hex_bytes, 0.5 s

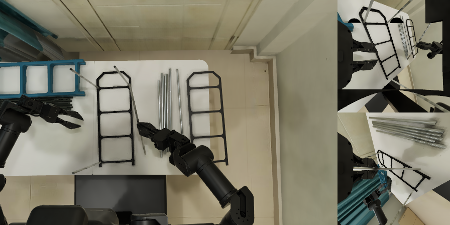R -130 1243 43, -73 55 39, -67 -50 -55, 8. L -431 1304 66, 66 71 -25, -36 0 -93, 26. Camera 1434, 0 100 9, 100 0 0

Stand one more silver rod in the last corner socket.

8D2ABA7424DE63C58AFFF800800800800800800BF1
